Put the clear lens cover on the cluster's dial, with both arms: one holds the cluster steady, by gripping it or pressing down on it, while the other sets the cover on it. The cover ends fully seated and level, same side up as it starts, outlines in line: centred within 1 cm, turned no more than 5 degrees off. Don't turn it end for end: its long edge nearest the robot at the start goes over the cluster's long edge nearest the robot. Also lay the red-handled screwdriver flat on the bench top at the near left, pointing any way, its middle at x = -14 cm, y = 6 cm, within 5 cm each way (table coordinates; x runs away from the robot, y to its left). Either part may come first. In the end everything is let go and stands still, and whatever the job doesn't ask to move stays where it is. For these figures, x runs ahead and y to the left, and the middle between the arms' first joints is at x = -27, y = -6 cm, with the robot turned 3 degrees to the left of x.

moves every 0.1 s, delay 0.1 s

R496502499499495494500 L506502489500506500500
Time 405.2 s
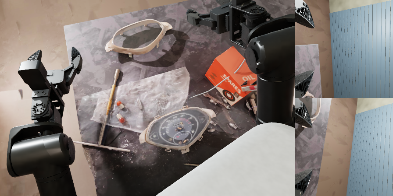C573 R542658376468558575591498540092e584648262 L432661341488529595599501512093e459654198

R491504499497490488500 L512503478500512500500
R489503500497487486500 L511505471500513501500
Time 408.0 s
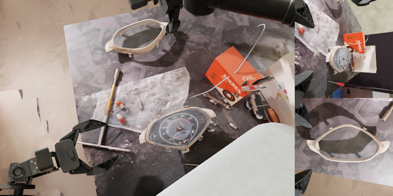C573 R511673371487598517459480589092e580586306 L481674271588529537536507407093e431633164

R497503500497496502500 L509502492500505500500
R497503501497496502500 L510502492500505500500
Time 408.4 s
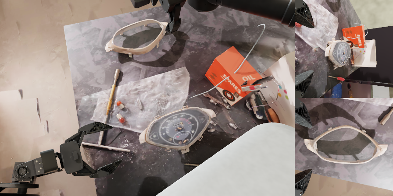C573 R510674371484598512455482587092e579587306 L485674268590529532531507405093e431633165

R497502500498498501500 L506502495500503501500
R498502500498498501500 L506502494500503500500
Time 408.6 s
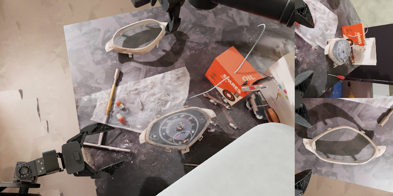C573 R509674371483598510453483587092e578588306 L486675267591529530529507405093e431633165

R497502499498497502500 L507501494500503500500
R498501499 L505501496
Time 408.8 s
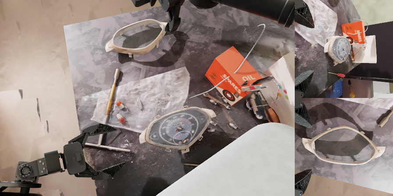C573 R509675371482598509451484586092e577588306 L487675266591529528527507404093e431633165

L502500498
hold
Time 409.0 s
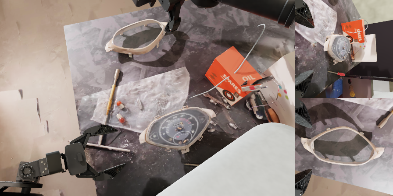C573 R509675371481598508451484585092e577588305 L487675266592529527527507404093e431633165

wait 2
R500506500499501499500 L513506505500501499500
R501511501498501499500 L526511511
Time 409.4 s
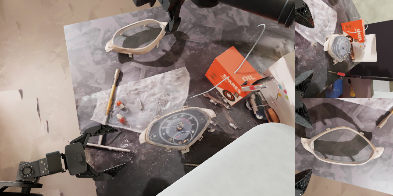C573 R509675371481598508451484586092e577589305 L488676266592530527526507404093e431634165

R501511501 L526509511500500498500
R503512502498501498500 L526508511501500497500
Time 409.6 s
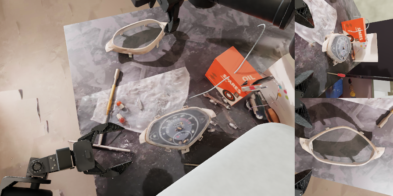C573 R508677371482598506451485586092e575590305 L493678268592529527526507404093e433637168

R503512502498501498500 L526510513
R502511501 L525508512501500497500
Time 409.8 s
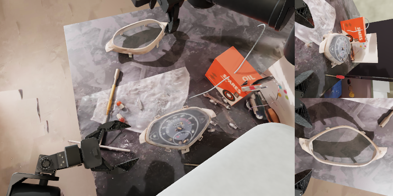C573 R509679371483598505452487587092e573591305 L498680270592528527526507404093e435639170

R501512501 L520506510
R497513500 L518505508
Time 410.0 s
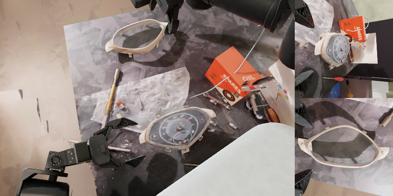C573 R509681372483599504452488587092e571592304 L502681272593526527526507404093e438642172

R497513500 L516502506500500498500
R499511501 L513502505
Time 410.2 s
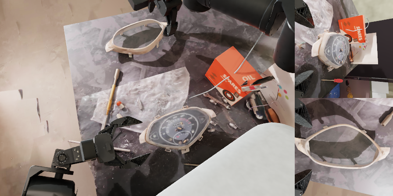C573 R508683371483599504452488587092e569594304 L506682274593525527526507404093e440643173

R500508501 L509502504
R499507500 L507501504
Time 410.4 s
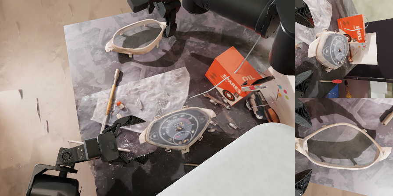C573 R508685371483599504452488587092e567595303 L508683274593524527526507404093e441644174

R499507501 L507501503
R498508501 L507501503
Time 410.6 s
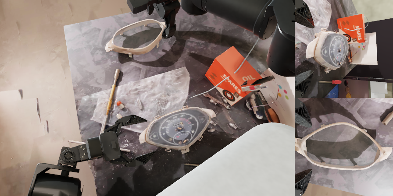C573 R507686371483599504452488587092e566596303 L509683275593524527526507404093e441644175

R499507501 L507500503
R499506500 L506500503
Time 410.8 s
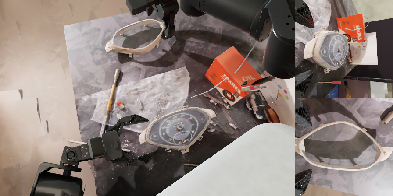C573 R507688371483599504452488587092e565597302 L510683275593524527526507404093e442645175

R500505501 L505499503
R500503501500500499460 L503499502500500500461
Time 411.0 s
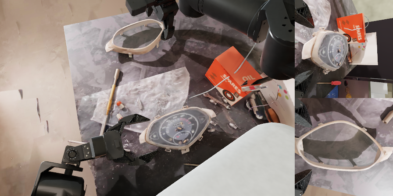C573 R506689371483599504452488587092e564597302 L511683275593524527526507404093e442645175

R501502501500500499460 L501499502501500500461
R501501500500500500460 L501499501501500500466
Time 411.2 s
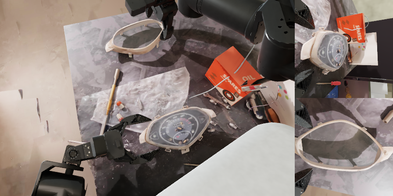C573 R506689372484599504452488587084e563598301 L512683276593525527526507404079e442645176

R502501500500500500460 L501499501500500500483
R501501500500500500460 L501500501500500500488
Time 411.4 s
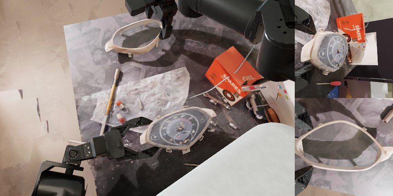C573 R506689372484599504452488587080e562598301 L512683276593525527526507404066e442645176

R501501500500500499460 L501500500500500500488
L500500500500500500488
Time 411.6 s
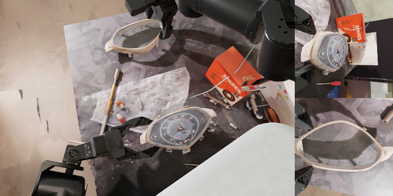C573 R506689372484599504452488587080e562598301 L512683276593525527526507404066e442645176

hold
hold
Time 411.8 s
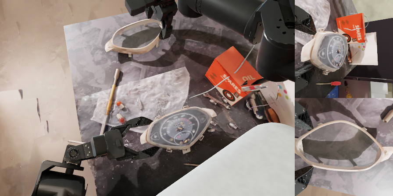C573 R506689372484599504452489587080e563597301 L512683276593525527526507404066e443645176

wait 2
R504488492
R507474484500500500490
R506463479501499502490
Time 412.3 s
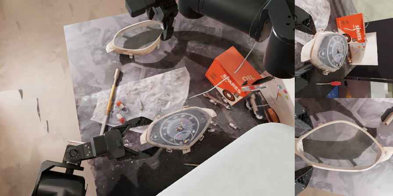C573 R508687369485599504453490588079e568595303 L512683276593525527526507404066e443645176

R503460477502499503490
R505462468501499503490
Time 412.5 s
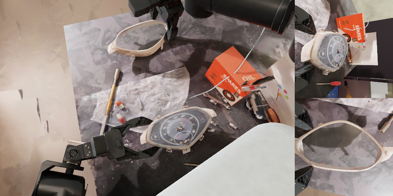C573 R511681365485599504453489588079e578591305 L512683276593525527526507404066e443645176

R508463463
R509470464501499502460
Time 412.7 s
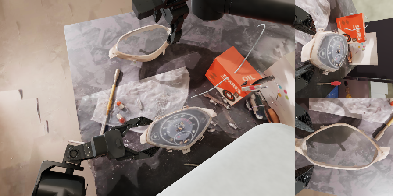C573 R513675358484599504454489588067e587586306 L512683276593525527526507404066e443645176

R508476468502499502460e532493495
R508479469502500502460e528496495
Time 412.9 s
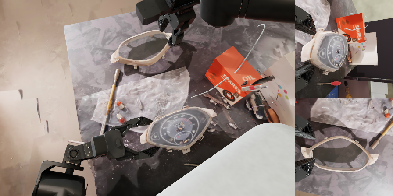C573 R516670351484599505454488588039e595584305 L512683276593525527526507404066e443645176

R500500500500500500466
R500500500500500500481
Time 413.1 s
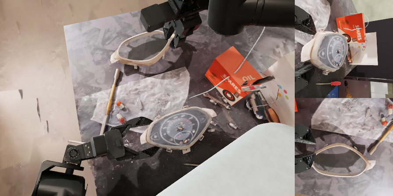C573 R517668346483598506453487587012e599584304 L512683276593525527526507404066e443645176

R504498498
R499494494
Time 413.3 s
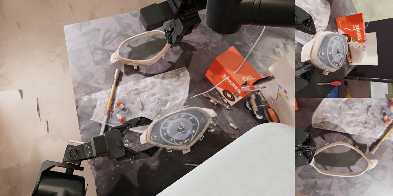C573 R518669347484599506454487588000e598584304 L512683276593525527526507404066e443645176

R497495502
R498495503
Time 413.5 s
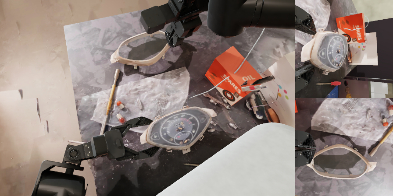C573 R518669345484599506454488588000e599584304 L512683276593525527526507404066e443645176

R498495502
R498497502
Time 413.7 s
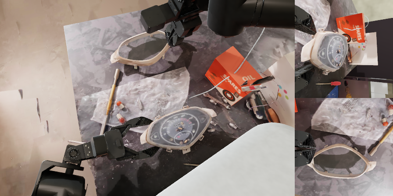C573 R518668346484598506454487588000e599584304 L512683276593525527526507404066e443645176

hold
hold
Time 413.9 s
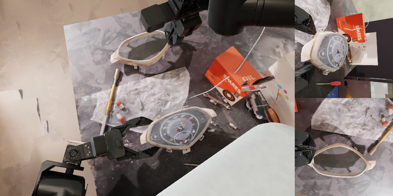C573 R517668346483598506454487588000e599583304 L512683276593525527526507404066e443645176

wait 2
R499501515498499499540
R498503526497499499540
R501504531498501498540
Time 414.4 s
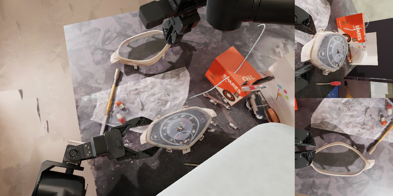C573 R516667349483598504453488587015e596583305 L512683276593525527526507404066e443645176

R502505520498500498540
R502509513498500499540
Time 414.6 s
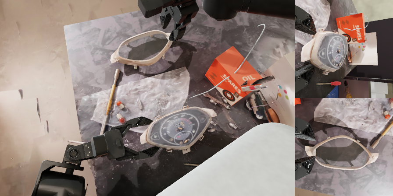C573 R516668355484599503453490588042e593584305 L512683276593525527526507404066e442645176

R502513510498500499540
R502513508499500498531
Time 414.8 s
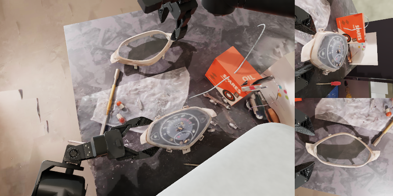C573 R516669358484599501452491588067e591584306 L512683276593525527526507404066e442645176

R502511507499500499519
R502509505499500499509
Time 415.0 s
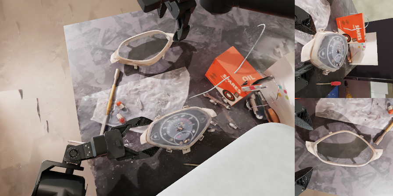C573 R516671359485599501452492587087e589586306 L512683276593525527526507404066e442645176

R503509505
R501508504
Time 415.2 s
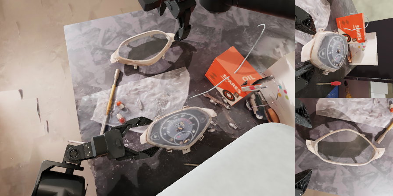C573 R516672361485599501452492588092e588586306 L512683276593525527526507404066e442645176

R502508504
R502508504499500499500
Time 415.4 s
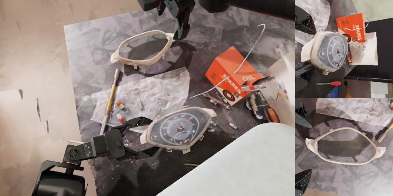C573 R516673362485599501452492588092e586587306 L512683276593525527526507404066e442645176

R501506501
R502504500
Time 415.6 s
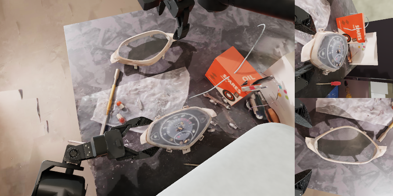C573 R516674362485599500452493588092e585587306 L512683276593525527526507404066e442645176

R502503499
R502503499
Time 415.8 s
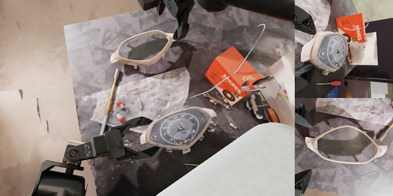C573 R516674362485599500452493588092e585588306 L512683276593525527526507404066e442645176

R502503499
R502502499
R501502499
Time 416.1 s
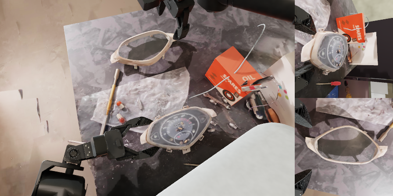C573 R516675362485599500452493588092e585588306 L512683276593525527526507404066e442645176

hold
hold
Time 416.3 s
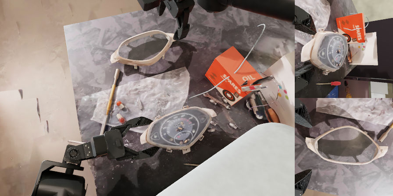C573 R516675362485599500452493588092e585588306 L512683276593525527526507404066e442645176

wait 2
R498512497499500499500
R496521495498500498500
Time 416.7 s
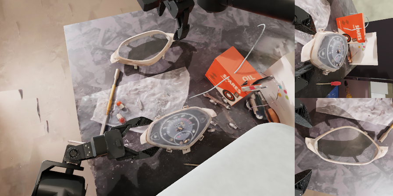C573 R516676362486599500452494588092e584588306 L512683276593525527526507404066e442645176

R495521494
R496517497
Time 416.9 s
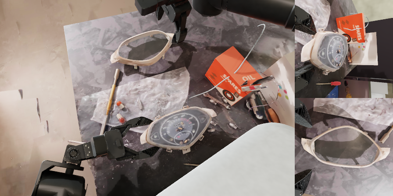C573 R515680361487599498452496588092e582590305 L512683276593525527526507404066e442645176

R496514499
R496513498
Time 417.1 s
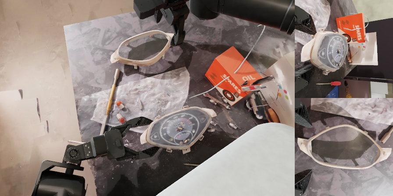C573 R514683361487599498452496588092e581592305 L512683276593525527526507404066e442645176

R496510499
R497508499
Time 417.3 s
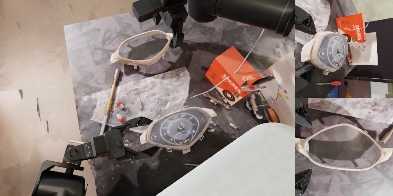C573 R514685360487599498452496588092e579593305 L512683276593525527526507404066e442645176

R498508500
R498508500
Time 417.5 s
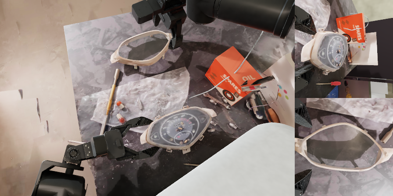C573 R513687360487599498452496588092e579594305 L512683276593525527526507404066e442645176

R498507499
R498505499
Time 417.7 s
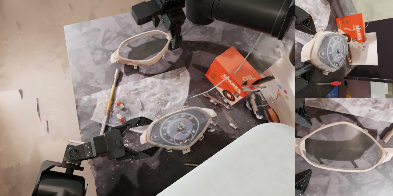C573 R513688360487599498452496588092e578595304 L512683276593525527526507404066e442645176

R498504500
R498502500500500500460
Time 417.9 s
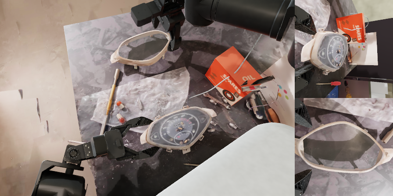C573 R512689360487599498452496588092e577595304 L512683276593525527526507404066e442645176

R499501500500500500460
R500500500500500500460
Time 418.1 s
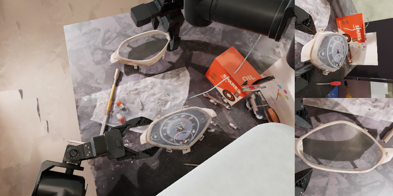C573 R512690360488599498452496588083e577596304 L512683276593525527526507404066e442645176

R500500500501500500460
R500500500501500500460
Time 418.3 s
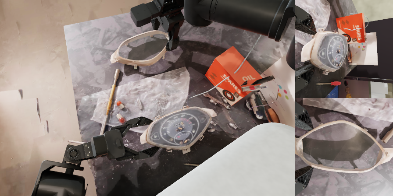C573 R512690360488599498452496588079e577596304 L512683276593525527526507404066e442645176

R500500500500500500460
hold
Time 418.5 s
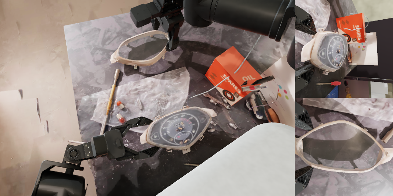C573 R512690360488599498452496588079e577595304 L512683276593525527526507404066e442645176

hold
hold
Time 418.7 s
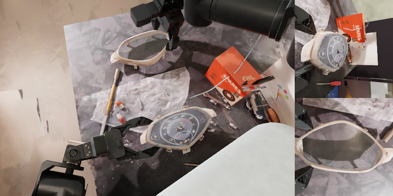C573 R512690360488599498452496588079e577595304 L512683276593525527526507404066e442645176

hold
R503487493
R505474485
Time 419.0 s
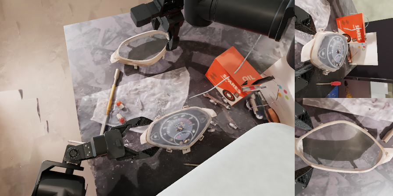C573 R513689359488599498452496588079e578595304 L512683276593525527526507404066e442645176

R506464480
R506462477
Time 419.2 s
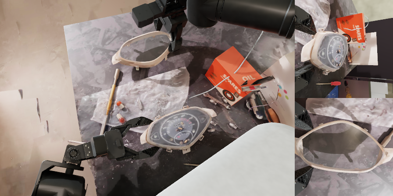C573 R515684356489599498453496588079e583592305 L512683276593525527526507404066e442645176

R508462470501499502490
R510463465
